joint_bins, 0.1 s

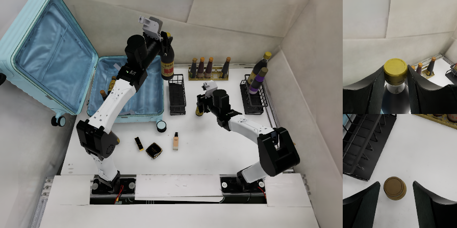R joints 23 88 47 14 -1 0, 402 -136 123, 82 36 -45, 40 -92 0, 54. L joints -27 104 109 2 4 -1, 505 44 449, 86 -50 13, -50 -86 0, 32. Camera -151 26 953, 50 0 -87, -1 -100 -1

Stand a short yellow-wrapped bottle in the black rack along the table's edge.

128 128 128 128 128 128 32 125 137 129 138 126 128 57
